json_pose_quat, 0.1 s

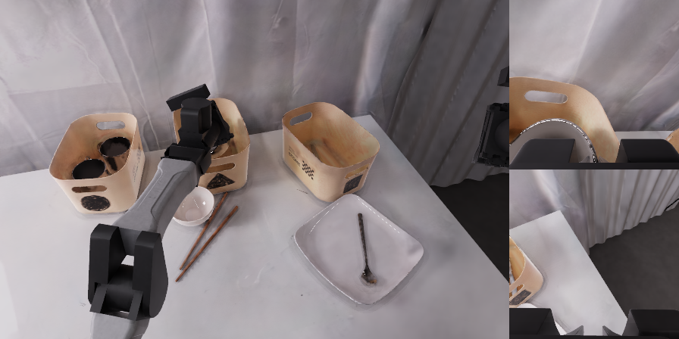R 299 -472 259, 63 -38 -67, -52 -85 -1, 21. L 657 -49 152, 89 -40 -23, -28 -87 41, 9. Camera -24 63 703, 67 -19 -72, -27 -96 0
{"right": {"position": [0.299, -0.472, 0.259], "rotation": [0.108, 0.879, -0.249, 0.391], "gripper": 0.021}, "left": {"position": [0.657, -0.049, 0.152], "rotation": [0.258, 0.785, 0.007, 0.563], "gripper": 0.009}}

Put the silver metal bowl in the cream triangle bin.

{"right": {"position": [0.298, -0.472, 0.258], "rotation": [0.108, 0.880, -0.249, 0.391]}, "left": {"position": [0.662, -0.047, 0.128], "rotation": [0.259, 0.791, 0.021, 0.554], "gripper": 0.000}}
